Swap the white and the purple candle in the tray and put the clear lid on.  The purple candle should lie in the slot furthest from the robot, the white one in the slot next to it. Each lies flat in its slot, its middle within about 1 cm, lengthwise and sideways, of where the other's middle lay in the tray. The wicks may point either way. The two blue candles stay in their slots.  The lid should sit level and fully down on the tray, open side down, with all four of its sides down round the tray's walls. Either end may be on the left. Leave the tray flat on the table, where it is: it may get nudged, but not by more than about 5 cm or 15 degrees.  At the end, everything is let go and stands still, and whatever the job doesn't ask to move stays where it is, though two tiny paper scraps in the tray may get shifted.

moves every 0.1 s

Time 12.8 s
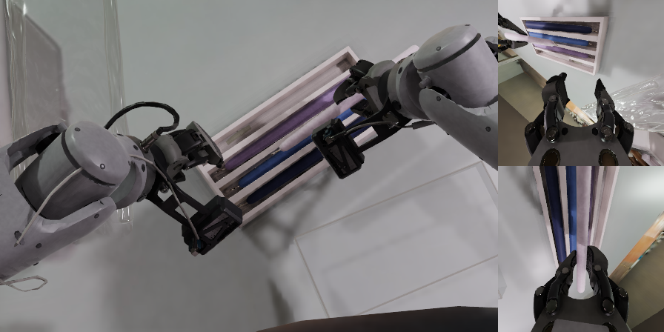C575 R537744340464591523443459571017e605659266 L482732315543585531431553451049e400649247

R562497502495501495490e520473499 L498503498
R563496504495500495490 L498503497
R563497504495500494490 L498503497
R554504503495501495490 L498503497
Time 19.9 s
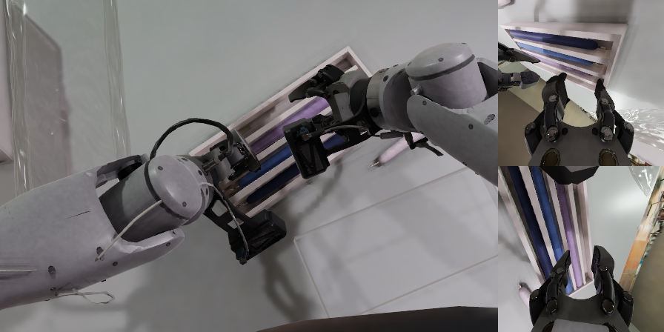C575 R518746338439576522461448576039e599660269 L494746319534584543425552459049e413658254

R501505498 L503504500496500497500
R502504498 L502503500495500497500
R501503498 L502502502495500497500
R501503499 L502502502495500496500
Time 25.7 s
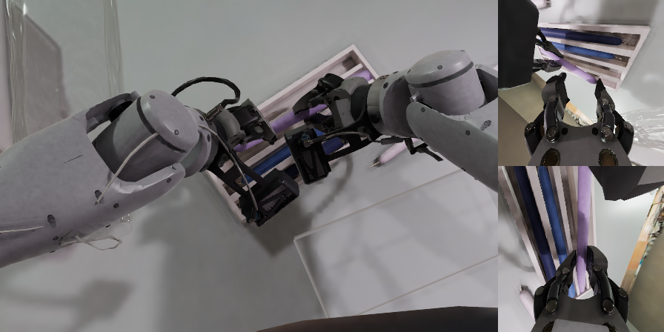C575 R519749337440577521460448576017e599661268 L499736324543585530430553452049e415652258

R499495500500500500484 L480495491
R498493501503500498490 L467495485499501500500
R498492502505500495490 L461494482
R496491502506500493490 L466495485
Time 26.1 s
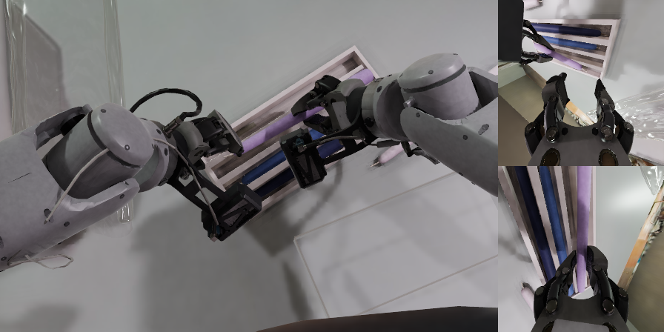C575 R519748337444579524457448574017e599660268 L487733319544585530430553453049e406649253

R496492502507500491490 L477497489500501501500
R495493502508500491490 L489499493
R494493502507499491490 L493501497
R491495506505500493490 L498501498
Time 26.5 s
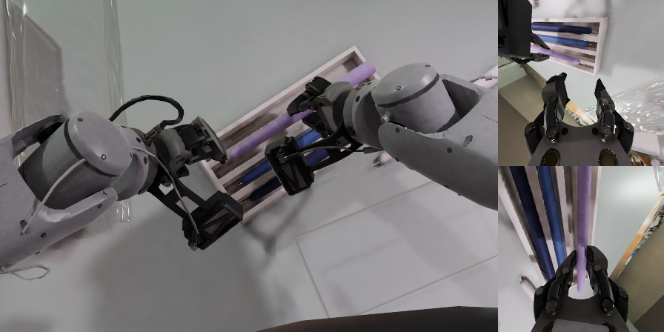C575 R518747337456584532450447569017e598659269 L484732317545584530429553454049e402647250

R489495511504501495490 L497502499
R489498514502501498490 L497502499
R490501516 L497502499
R494504512 L497502499e501495502
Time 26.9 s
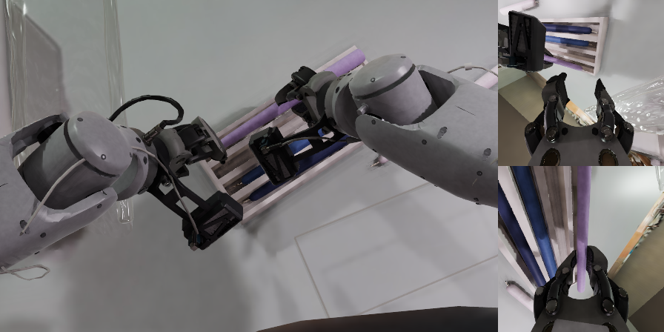C575 R514748342459584534449447568017e593659271 L484732317545585529429553454049e402647250

R496507507 L497502499e501495502
R498507503 L498502500
R499504502
R499501502
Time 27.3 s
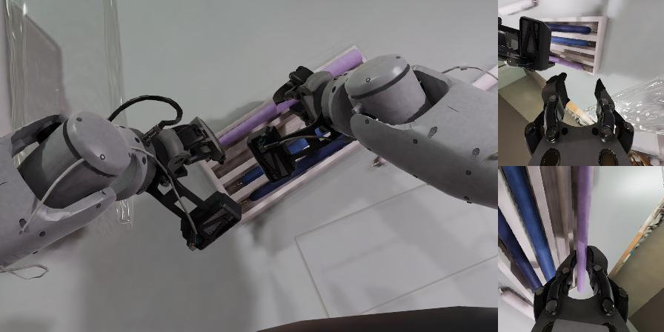C575 R514751343459584534449447568017e590661271 L483732317544585529429553454049e402646250

R499499502
R499498502
R499498502
R499498502
R499498501
R499498501
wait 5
R500494501501501500528
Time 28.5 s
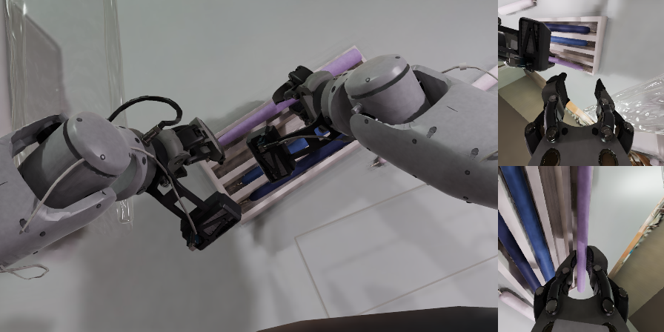C575 R514750343459584535449447568018e591660272 L483732317544585529429553453049e402646250

R500490500501501500528
R506484499499500500523
R514481499497500500506
R532483500495499499500
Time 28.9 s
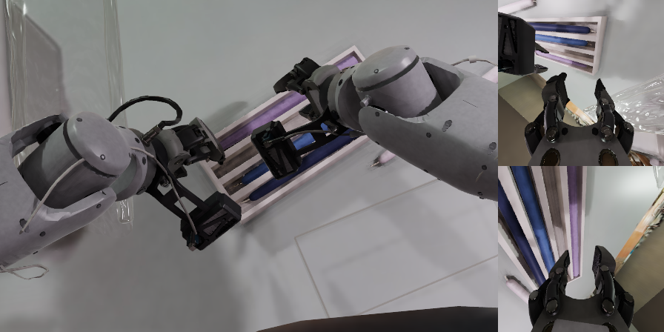C575 R517744342458585532449449569043e595657271 L483732317544585529429553453049e402646250

R545489498494498498500
R560496498493498496500
R564500496491498496500
R567501497491498496500
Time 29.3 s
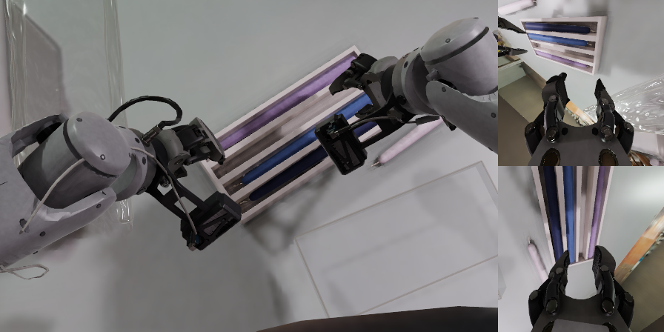C575 R537742340460589520443459571043e604651269 L483732317544585529429553453049e402646250

R568501498492498496500
R566502497492499496500
R564503496491499495500
R551508497493499496500
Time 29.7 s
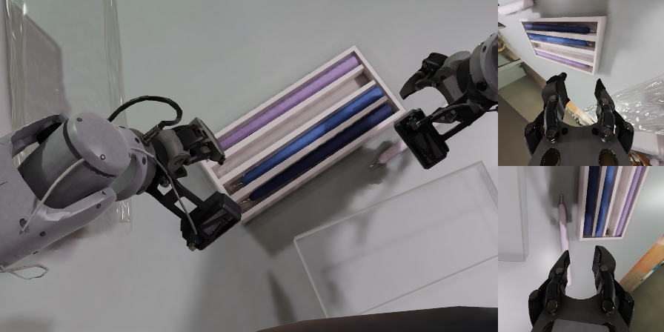C575 R561743338464593508439470573043e609647268 L483732317544585529429553453049e402646250

R539514499495500497500
R520516499497500498500
R508516499
R501509498
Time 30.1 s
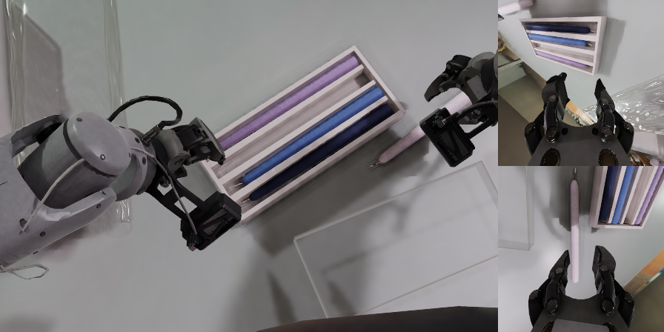C575 R568748339466594505439474574043e607648269 L483732317544585529429553453049e402646250

R502505497
R502502498
R501502499
R501502499
R502502499
R502501498
R502502498
R501502498
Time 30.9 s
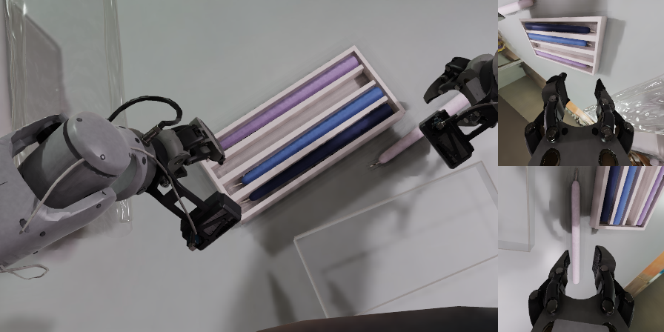C575 R568748338466594505438474574043e607648269 L483732317544585529429553453049e402646250

R502501499
R502501499
R502502499
R502502499
R502501499
R501502498
R501502498
R502504499501500499495
R504506500502501498495
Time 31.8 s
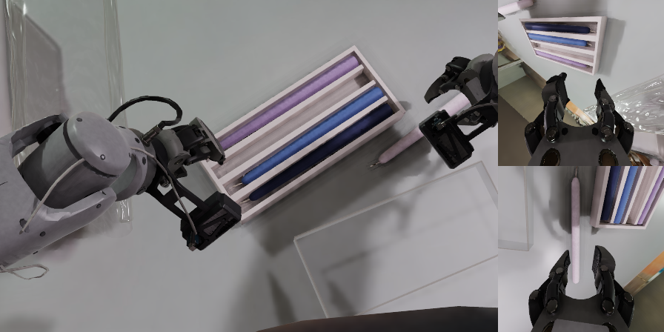C575 R568749339467594506438473574041e607648269 L483732317544585529429553453049e402646250

R506511500502502496494
R508514502503503495494
R506516500503502496494
R503516499502501498494
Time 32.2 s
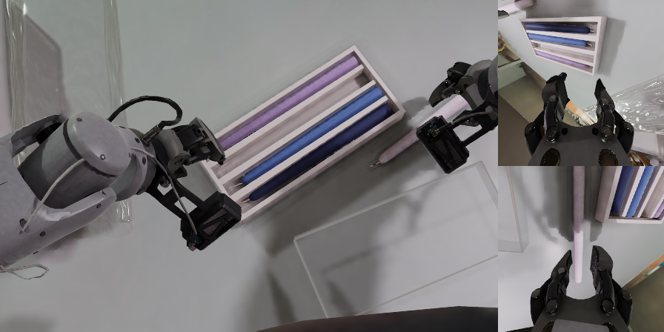C575 R571754340473596511439473574033e607650268 L483732317544585529429553453049e402646250

R502515499500501499494
R501514499500501500494
R499511499500500500494
R500508498499500500494
